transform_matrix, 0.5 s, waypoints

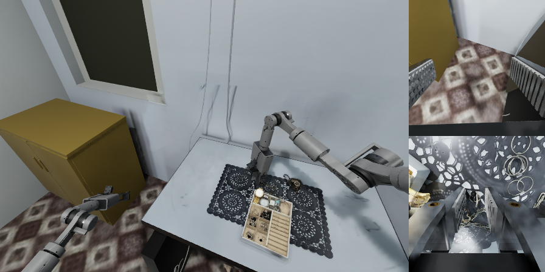R 602 -234 24, 1 0 -100, 97 26 1, 23. L 597 423 -67, 74 -3 -68, -1 -100 3, 81. Base. Camera 55 1 683, 81 0 -59, 0 -100 -1
right matrix: -0.255 0.967 0.007 0.602 0.967 0.255 0.004 -0.234 0.003 0.008 -1.000 0.024; gripper: 0.023
left matrix: 0.676 -0.010 0.737 0.597 0.014 -1.000 -0.027 0.423 0.737 0.028 -0.676 -0.067; gripper: 0.081
base: 0.000 0.000 0.000

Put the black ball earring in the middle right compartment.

right matrix: -0.253 0.967 0.020 0.602 0.967 0.253 0.005 -0.234 0.000 0.021 -1.000 0.018; gripper: 0.025
left matrix: 0.676 -0.010 0.737 0.596 0.013 -1.000 -0.026 0.424 0.737 0.027 -0.675 -0.066
base: -0.001 0.000 -0.001
